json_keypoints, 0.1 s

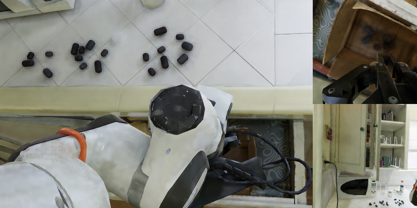R 338 -275 -70, -1 0 -100, 3 100 0, 13. Camera 174 -311 711, 38 11 -92, -35 -90 -26
{"arm": {"points": [338.9, -275.8, 49.6, 337.3, -291.6, -70.5, 338.2, -258.9, -70.4]}}

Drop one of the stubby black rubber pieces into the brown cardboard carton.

{"arm": {"points": [336.2, -274.7, 48.6, 334.9, -284.6, -71.4, 335.5, -264.3, -71.4]}}
